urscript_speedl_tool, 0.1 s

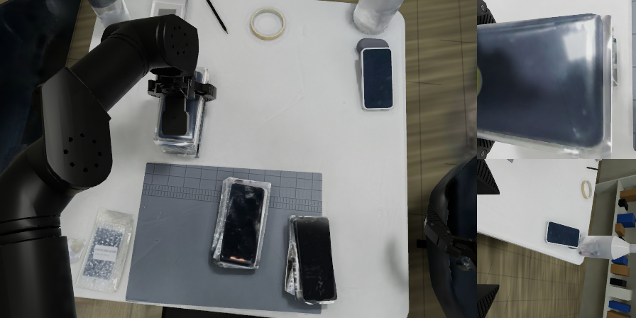R 413 770 142, -14 59 80, 98 -2 19, 108. L -126 886 409, 2 97 26, -100 0 7, 93. Camera 914, 0 96 27, 100 0 0

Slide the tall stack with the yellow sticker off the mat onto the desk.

speedl(in_tool([0.000, 0.000, 0.000, 0.00, 0.00, 0.00]), a=5) # right
rq_move(0) # right
speedl(in_tool([0.005, 0.000, -0.001, 0.00, 0.00, 0.00]), a=5) # left
rq_move(60) # left
